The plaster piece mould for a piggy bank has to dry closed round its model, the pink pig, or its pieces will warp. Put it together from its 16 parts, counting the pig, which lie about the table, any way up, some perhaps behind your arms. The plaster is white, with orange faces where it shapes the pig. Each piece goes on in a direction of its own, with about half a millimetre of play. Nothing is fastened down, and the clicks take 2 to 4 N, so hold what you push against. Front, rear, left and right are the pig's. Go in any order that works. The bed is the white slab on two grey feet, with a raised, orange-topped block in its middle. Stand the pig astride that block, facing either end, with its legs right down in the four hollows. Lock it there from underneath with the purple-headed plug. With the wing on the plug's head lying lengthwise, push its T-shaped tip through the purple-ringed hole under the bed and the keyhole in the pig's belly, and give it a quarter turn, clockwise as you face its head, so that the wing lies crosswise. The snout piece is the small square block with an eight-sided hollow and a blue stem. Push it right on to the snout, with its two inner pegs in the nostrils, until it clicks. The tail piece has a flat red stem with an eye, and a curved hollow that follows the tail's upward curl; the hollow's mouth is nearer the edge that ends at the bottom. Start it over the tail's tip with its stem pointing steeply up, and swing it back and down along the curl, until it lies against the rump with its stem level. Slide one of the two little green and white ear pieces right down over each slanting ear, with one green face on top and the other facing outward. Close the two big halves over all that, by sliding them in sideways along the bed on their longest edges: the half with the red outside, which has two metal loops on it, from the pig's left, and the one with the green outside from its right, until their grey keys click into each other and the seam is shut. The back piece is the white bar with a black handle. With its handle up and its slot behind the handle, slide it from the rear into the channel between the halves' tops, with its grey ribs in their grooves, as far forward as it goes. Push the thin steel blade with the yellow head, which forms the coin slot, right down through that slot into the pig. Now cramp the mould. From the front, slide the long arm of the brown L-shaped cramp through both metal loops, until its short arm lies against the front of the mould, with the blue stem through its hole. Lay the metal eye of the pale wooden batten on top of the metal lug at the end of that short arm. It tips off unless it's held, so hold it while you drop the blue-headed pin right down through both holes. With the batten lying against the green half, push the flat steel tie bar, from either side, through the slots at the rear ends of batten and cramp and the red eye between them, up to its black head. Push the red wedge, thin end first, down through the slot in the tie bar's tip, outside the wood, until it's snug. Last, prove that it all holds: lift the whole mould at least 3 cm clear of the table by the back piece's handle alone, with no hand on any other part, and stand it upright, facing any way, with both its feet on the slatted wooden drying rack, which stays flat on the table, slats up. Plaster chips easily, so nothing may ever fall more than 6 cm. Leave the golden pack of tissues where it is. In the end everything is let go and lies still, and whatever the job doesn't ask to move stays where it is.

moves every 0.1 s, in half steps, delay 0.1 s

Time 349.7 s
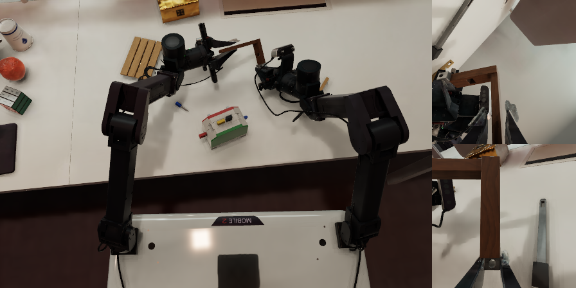C571 R535719386438542566578537550014 L514701394593505536480424562019

R553516453482508465490 L467504477543502518500
R556522445480508464490 L468504475543502518500
R555520438477506465490 L468504475543504518500
R555520435477504465490 L471504475542504517500
R554520432479502466490 L474504474539502517500
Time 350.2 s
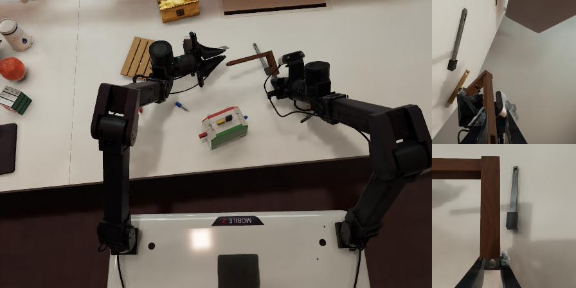C571 R549720372457567561589520541014 L505703387593506536494406532019

R538518451484500476490 L483504482528502513500
R536514450486500477490 L483502482529502511500
R543510439484500476490 L479506477532502513500
R535510448485498479490 L483504482529502511500
R536510447485498479490 L480502483530502512500
